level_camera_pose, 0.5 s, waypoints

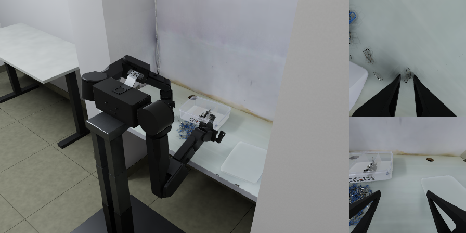R 228 1094 1461, 61 36 71, 76 -1 -65, 99. L -50 1199 1761, 1 100 0, -100 1 -2, 28. Camera 1214, 0 56 83, 100 0 0
R557774615561536571576499435099 L487800690501600500400501498028

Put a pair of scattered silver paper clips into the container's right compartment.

L487800691501600500400501498030
